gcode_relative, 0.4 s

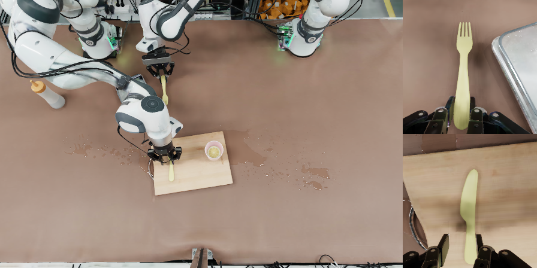R 626 -138 51, 30 0 -95, -8 100 -2, 38. L 211 -182 37, 45 6 -89, 13 -99 -1, 21. Camera 861 26 1043, -34 -2 -94, 0 100 -2

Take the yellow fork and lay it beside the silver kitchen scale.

T1 G91 G1 X-0.4 Y0.8 Z-8.7 A0.0 B-0.2 C-0.1 S38.0
T2 G91 G1 X0.4 Y-0.7 Z-9.2 A0.0 B0.0 C0.0 S0.1
